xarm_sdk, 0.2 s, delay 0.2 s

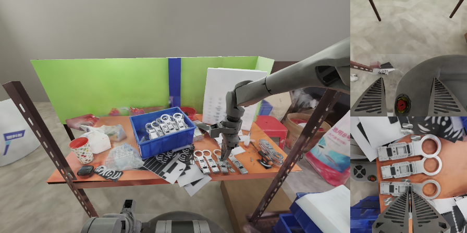R 416 -227 23, 0 0 -100, 100 2 0, 4. L 215 224 -228, 41 0 -91, 0 -100 0, 119. Base. Camera -121 24 588, 86 1 -50, 0 -100 -1
right.set_servo_cartesian([415.7, -227.5, 22.8, 179.8, 0.0, 91.1])
right.set_gripper_position(28)
left.set_servo_cartesian([214.8, 223.8, -227.8, -179.9, -24.4, -0.2])
left.set_gripper_position(841)
base.move(0.0, 0.0, 0.0)

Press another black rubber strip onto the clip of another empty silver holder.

right.set_servo_cartesian([416.4, -224.3, 20.0, 179.7, -0.2, 91.5])
right.set_gripper_position(0)
left.set_servo_cartesian([214.9, 223.8, -227.6, -179.9, -24.4, -0.2])
